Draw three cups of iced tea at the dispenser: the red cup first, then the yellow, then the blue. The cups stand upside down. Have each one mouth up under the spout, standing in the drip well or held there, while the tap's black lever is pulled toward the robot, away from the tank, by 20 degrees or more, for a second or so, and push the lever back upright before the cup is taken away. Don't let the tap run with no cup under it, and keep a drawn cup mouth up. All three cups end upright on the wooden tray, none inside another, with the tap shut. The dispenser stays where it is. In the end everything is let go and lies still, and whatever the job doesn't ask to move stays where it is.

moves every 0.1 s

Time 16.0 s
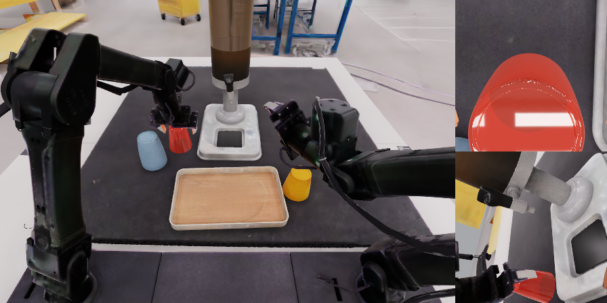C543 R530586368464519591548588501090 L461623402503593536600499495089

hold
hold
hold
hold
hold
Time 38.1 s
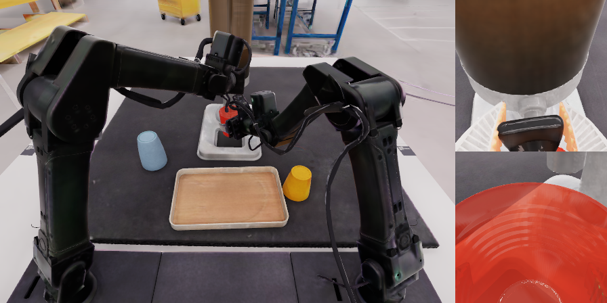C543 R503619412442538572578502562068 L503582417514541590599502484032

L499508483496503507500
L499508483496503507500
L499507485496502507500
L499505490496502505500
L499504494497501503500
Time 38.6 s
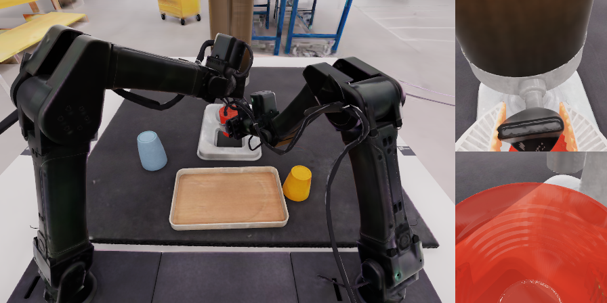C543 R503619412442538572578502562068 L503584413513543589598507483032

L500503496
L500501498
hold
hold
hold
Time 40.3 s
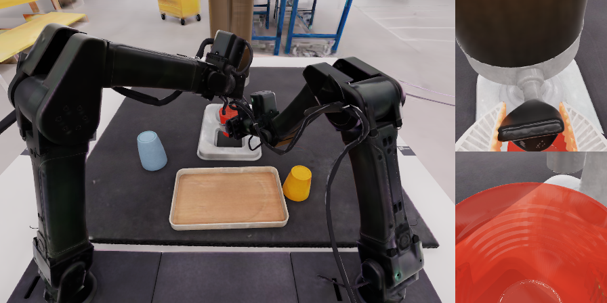C543 R503619412442538572578502562068 L503585412514548586598507480032

L503492522503499490500
L503491525503498489500
L503491526504498489500
L503492525504497490500
L503492524505497490500
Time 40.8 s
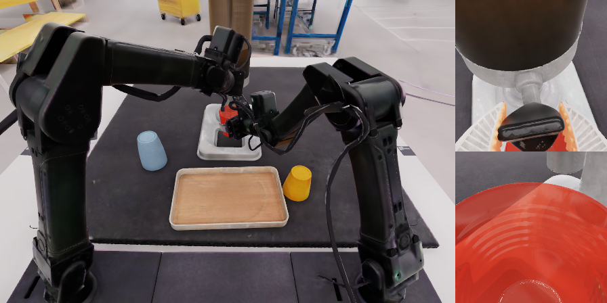C543 R503619412442538572578502562068 L503584413517550585597505478031

L503493523506497491500
L503493523506497491500
L503493523506497491500
L503493523506497491500
L502494519506497492500
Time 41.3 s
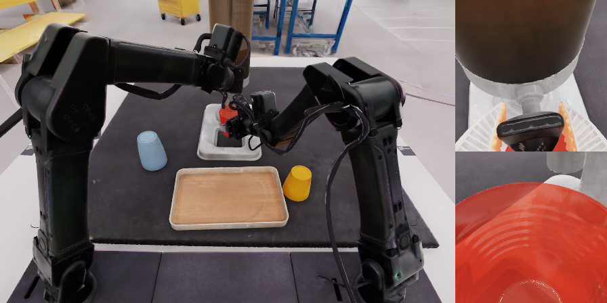C543 R503619412442538572578502562068 L503583416518549585598501479031

L502496513505498494500
L503497508504498496500
L502497505503499498500
L502497503
L502497503
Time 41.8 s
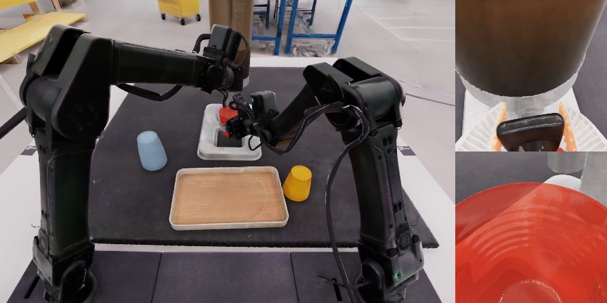C543 R503619412442538572578502562068 L503583418518547586598498480031

L502497503502499499535
L502497503502499499535
L501497501502500500518
L500492499
L499491499
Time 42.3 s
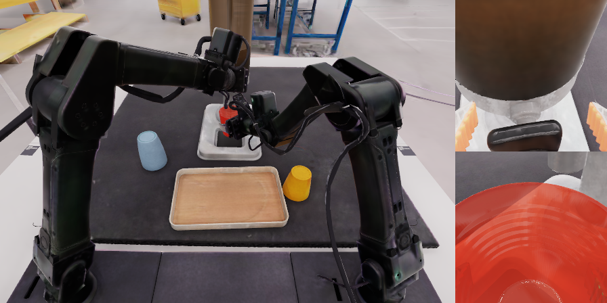C543 R503619412442538572578502562068 L504584419519546587598497481065

L499494498
R500499492 L498492495
R500498483 L497490492
R499492471 L493482480
R495475467504500501490 L489474469
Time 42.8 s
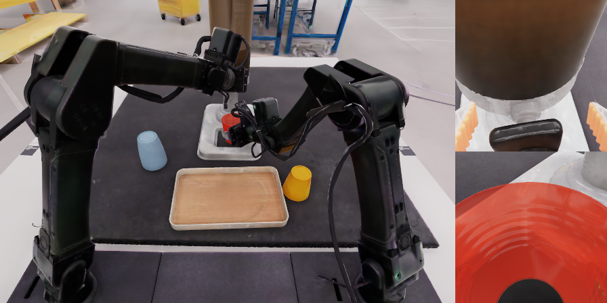C543 R505623407443542570578503562068 L504584419519545587598497481065

R494471471504501501490 L489472466
R489468470505500503490 L485475462500498497500
R489466467505499504490 L479486461498498495500
R487471462504496504490 L475499464496497495500
R482476456503494504490 L473501468497497491500
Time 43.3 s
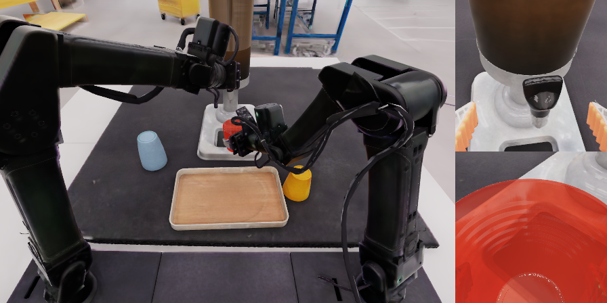C543 R505619392444544570578501562068 L498575406521543588598491481065

R485477461504495505490 L471501471499497487500
R489479461505496505490 L470502471499498484500
R489477462506497506490 L469498473500498482500
R489477462507497506490 L470494474501499480500
R489477462507497506490 L472494474501499480500
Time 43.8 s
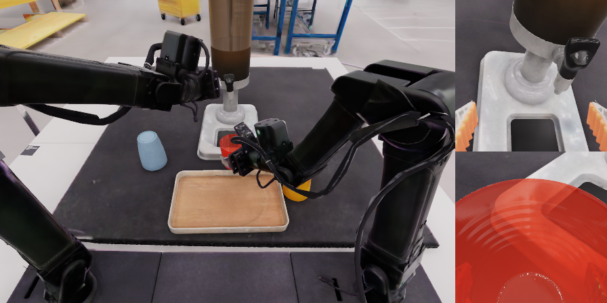C543 R504620373440546566574501567068 L485576395524541588596475486065

R489478461506497506490 L473496473501500480500
R489478460506497506490 L473498473501500480500
R489479461506497507490 L474500472501500480500
R490484465506498507490 L472500471501500479500
R490488472505498507490 L473499472501500480500
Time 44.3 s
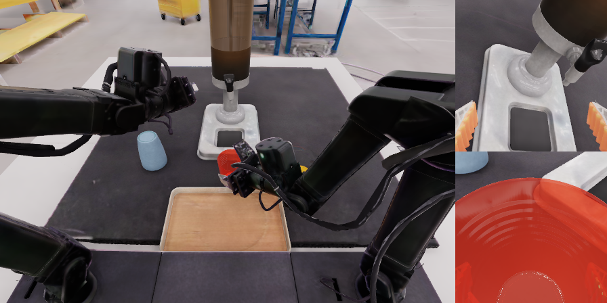C543 R503619357437543565571500570068 L472576386528534590588454490065

R491494474503498506490 L476499474500501481500
R493495482502498505490 L487499481500502486500
R496500491501500504490 L491501483500503488500
R496504496501501503490 L492505484499503490500
R496507498 L489507483499502491500
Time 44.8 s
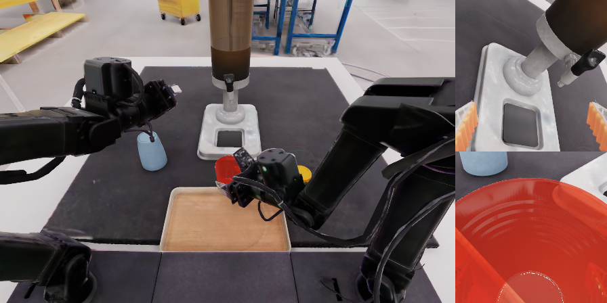C543 R501619352434539564570500572068 L464575380532528590580441490065

R497510497 L490504484499501492500
R498512496 L493503486500502493500
R499515494 L494504488499502494500
R500517493497500498490 L494507488499502494500
R501519493496500498490 L494507488499502495500
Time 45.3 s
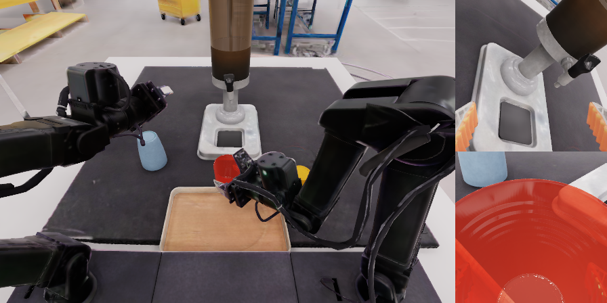C543 R500619353433533566570500571068 L461575377533525591575435491065

R502522492495499497490 L494507488499502495500
R502522492494499496490 L496505490499502496500
R502522491494499495490 L499505491499502497500
R503523491493499495490 L501506493
R503523491493499495490 L501508493
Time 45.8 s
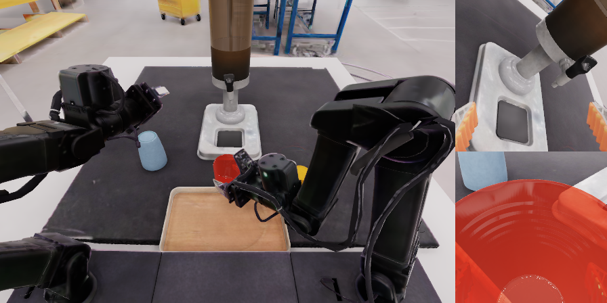C543 R499619354432531567570500571068 L459574376534524591573432490065

R503523491493499494490 L500508493
R503523491493499494490 L500508493
R503523491493499494490 L500505495
R503522491493499494490 L500501498
R503522491493499494490
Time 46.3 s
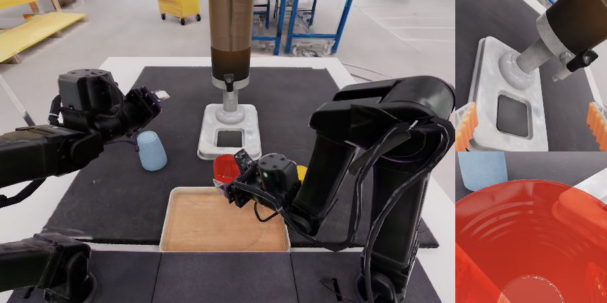C543 R499619354432531567570500571068 L459576375536525590572432490065

R503522491493499494490
R503522491493499494490
R502512493493500495490 L505506495497502503460
R502502494493499495490 L510511491494504505460
R502488496493500494490 L519521485489507510461
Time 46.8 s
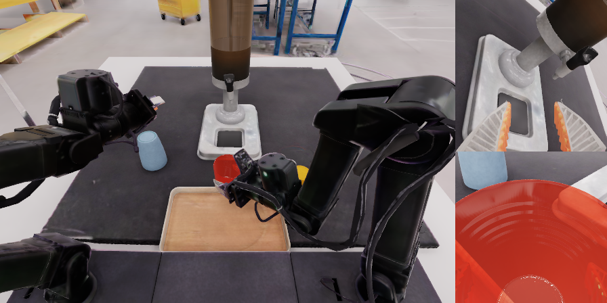C543 R500619353433534566570501571068 L460577373537526589573432490021

R502474499494500495490 L526529480485509514480
R499473502497500498490 L521525483487508513492
R503465508500502502490 L518523484487507515500
R509463511502504503490 L518524484486507517500
R507463511503504504490 L516519488489506515500
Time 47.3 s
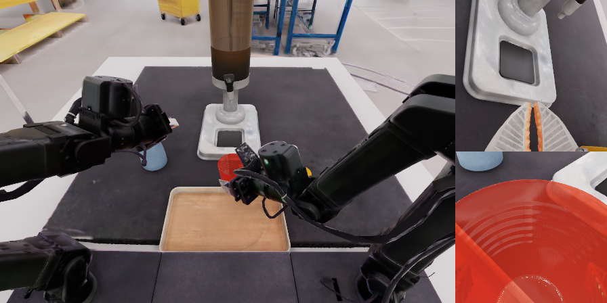C543 R504615352438545564572501570068 L471586365545544577578439489003

R515461515505507506490 L516523487487506516500
R524466516505509505490 L516527484486506518500
R521468516505508506490 L514521487489506516500
R526470514506509506490 L514522485488506517500
R530475512505510505490 L514525484487507518500
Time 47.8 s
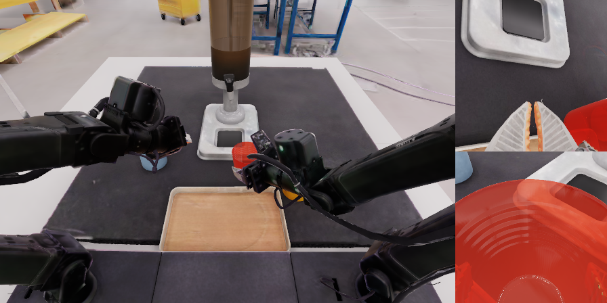C543 R514610355445544570579501562068 L479595359545561565585448489003

R527476510505509504490 L513521486489506516500
R529472512506509505490 L514523484488507517500
R532472513506510505490 L515525482487508518500
R528475511505508504490 L513520485489507516500
R528475510506508504490 L513523483489507517500
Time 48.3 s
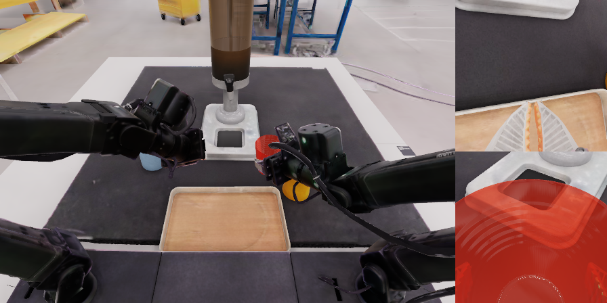C543 R528607359456544578587501549068 L487603353543575550590458486003

R530475510506508503490 L513525480488508519500
R525476509506507503490 L512521484489507517500
R516476507506504503490 L513524482488507518500
R507479504506500503490 L513527479487508519500
R503479505507499503490 L509522483489507516500
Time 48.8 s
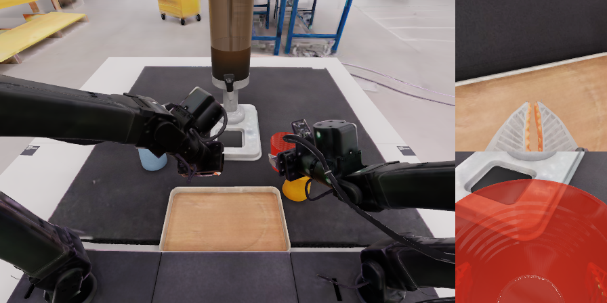C543 R537606361464546581592502540068 L496611347536587534593469480003

R500477505508499503490 L507527484489506516500
R496477504508498503490 L507531484489506516500
R496477504508498503490 L511537486489507515500
R496476505509498503490 L509538487490507513500
R496475505509498503490 L504533490492505511500
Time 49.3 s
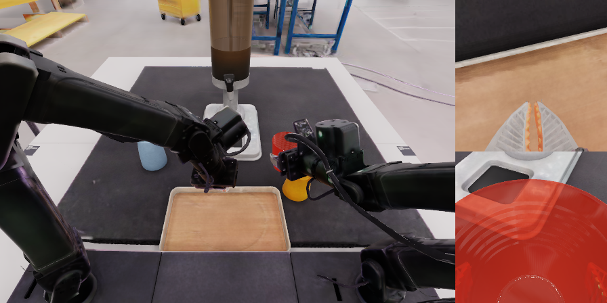C543 R538606361464545581592502540068 L500624344525594523595480478003

R496478505508498503490 L503519493495504508500
R496483505507498502490 L506515495497504506500
R497487505505499502490 L507514497498505505500
R498489505504499501490 L507516497497505505500
R499491504504500501490 L506516496497505505500
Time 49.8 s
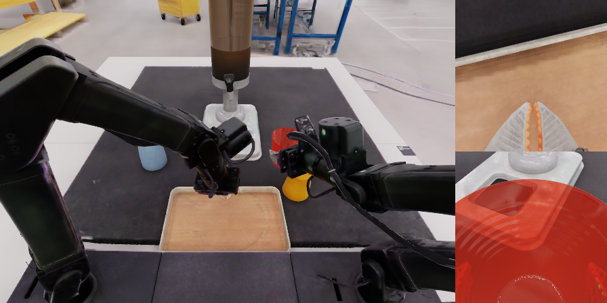C543 R537603361462542582591502541068 L500629343522596519596482478003

R499492504503500501490 L506514496497504505500
R499493503 L506512497498504504500
R500496502 L506513497498505504500
R500497502 L505513496498505505500
R500497501 L504512496498505505500
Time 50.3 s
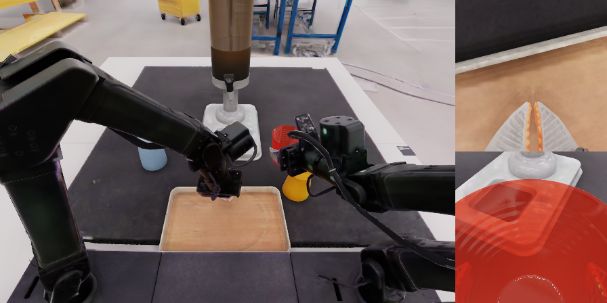C543 R537601362461540583591501541068 L502633343522596518596483477003

R500497501 L503509495498504505500
L503506496498504504500
L503505495498504504500
L503505495498504504500
L502506495498504505500
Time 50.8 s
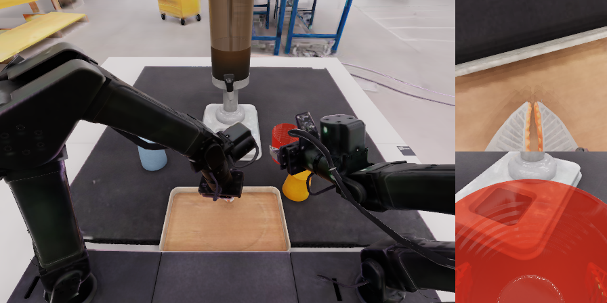C543 R537600362461539584591501541068 L503634344522596518595483476003

L500506495498503505500
L496505495498502504500
R500502499 L494503496498501504500
R500502499 L494502497499500503500
R500502500 L496501498
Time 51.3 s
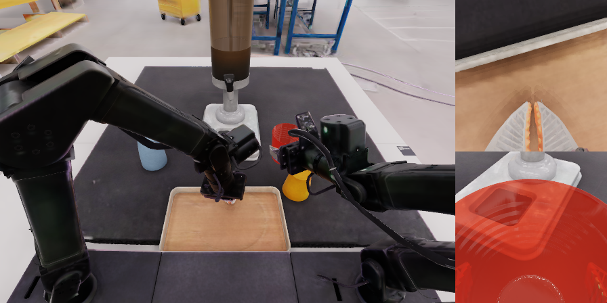C543 R537600362461539584591501541068 L503635342520597516595485473003

R500502500 L498501499
R500502499
R500502499
R500502500
hold
hold
R500502499
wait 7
L500500505
L500500510500498499500
L501499519501496499500
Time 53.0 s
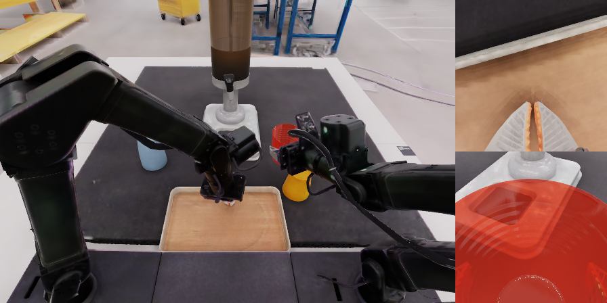C543 R537601362461539584591501541068 L503635342519597515595486473003

L502497527502495498500
L502496532502493497500
L500497533502493497500
L500497533502494497500
L501497533503494497500
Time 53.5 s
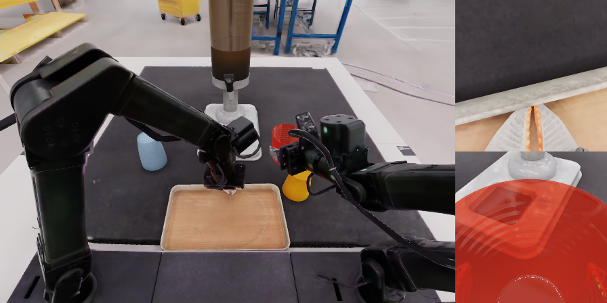C543 R537601362461539584591501541068 L504636351519597517597485480003

L501496525502495498500
L500496525503495498500
L500496525503496498500
L499497525503495498500
L499497521502496498500
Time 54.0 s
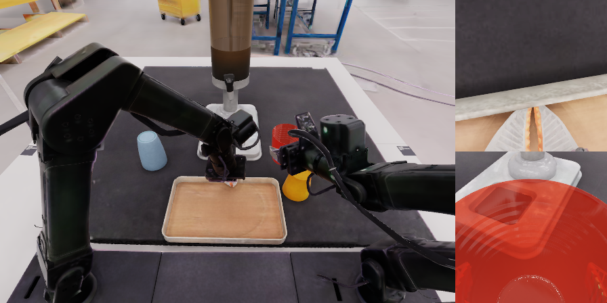C543 R537601362461539584591501541068 L504636358519596519597483485003

L499496519502496498500
L499496518502497498500
L499496519502497498500
L499497519502496498500
L499497519502496498500
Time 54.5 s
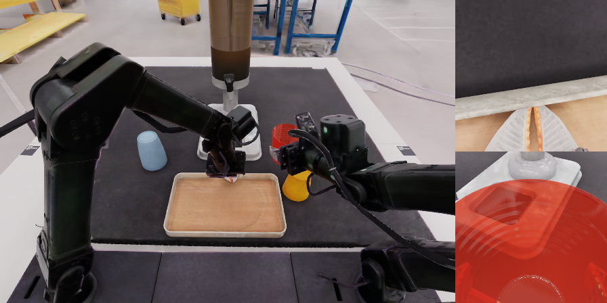C543 R537601362461539584591501541068 L505635362520596521598483487003

L499497518502496498500
L498497515502497498500
L498496513502498498500
L499496511502498499500
L499496511502498499500
L499496511502498498500
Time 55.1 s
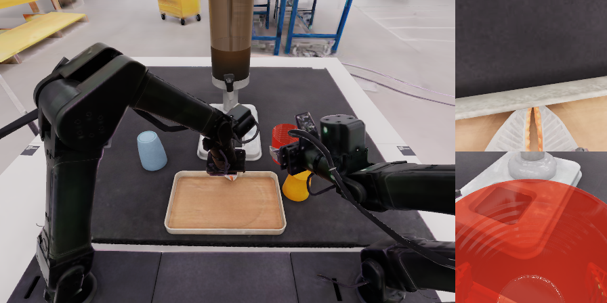C543 R537601362461539584591501541068 L505635364520596521598482488003

L499497510502498499500
L499497509
L500497507
L500498504
L501499502
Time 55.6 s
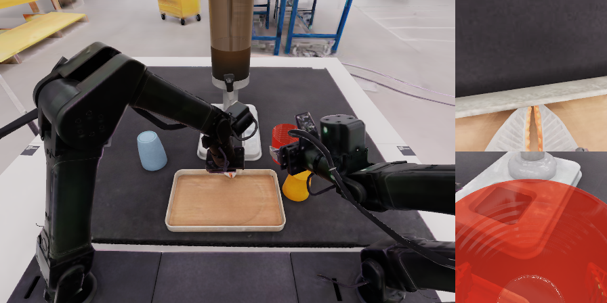C543 R537601362461539584591501541068 L504635366520595522598482489003

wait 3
L503500503
L505500505
L506500506501500498500
L506500506
L502492500501500498500
L500484497503500496500
